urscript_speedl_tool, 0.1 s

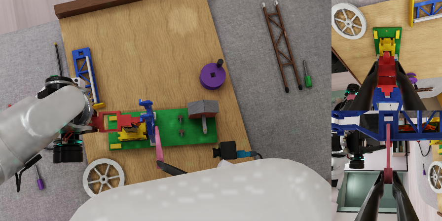R -6 627 28, -90 0 43, 0 100 0, 9. L -127 619 104, 18 98 1, -7 0 100, 20. Camera 781, 0 98 20, 100 0 0

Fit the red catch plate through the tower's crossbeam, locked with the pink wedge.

speedl(in_tool([0.000, 0.000, 0.000, 0.00, 0.00, 0.00]), a=5) # right
rq_move(255) # right
speedl(in_tool([-0.011, 0.001, 0.005, 0.00, 0.00, 0.00]), a=5) # left
rq_move(255) # left
